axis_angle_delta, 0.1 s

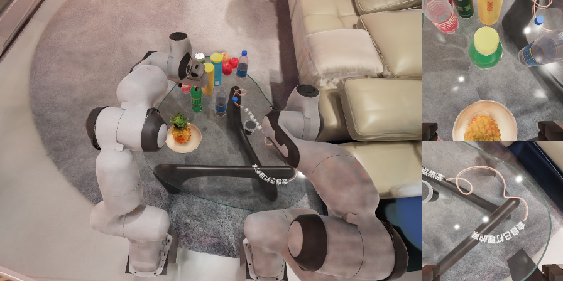R 362 -298 309, 1 0 -100, -64 -77 0, 78. L 642 121 282, 1 -6 -100, -28 -96 6, 77. Camera -181 -21 1175, 51 2 -86, 4 -100 0

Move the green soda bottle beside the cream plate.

right position: 0.0 0.0 0.0
left position: 4.9 -1.1 -1.1; rotation: 0.81 0.36 0.45 3.4; gripper: 7.8
